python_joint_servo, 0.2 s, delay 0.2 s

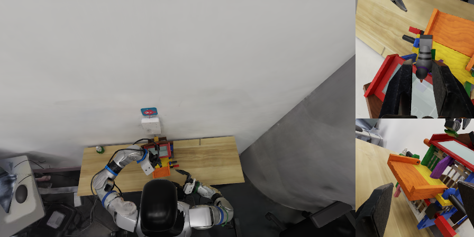R joints -15 -42 47 27 -6 -68 -2, 184 -46 152, 41 91 5, 79 -37 49, 64. L joints -63 56 -41 -4 -3 -27 -77, 246 42 233, -4 -58 -82, -38 76 -52, 17. Camera 30 -40 1205, 43 -2 -90, -1 -100 2
right.servo_j([-0.258, -0.735, 0.824, 0.477, -0.101, -1.182, -0.033])
right.gripper.move(0.064)
left.servo_j([-1.093, 0.975, -0.707, -0.067, -0.047, -0.473, -1.338])
left.gripper.move(0.017)

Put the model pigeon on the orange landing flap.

left.servo_j([-1.202, 0.670, -0.990, 0.141, 0.222, -0.704, -1.384])
left.gripper.move(0.011)
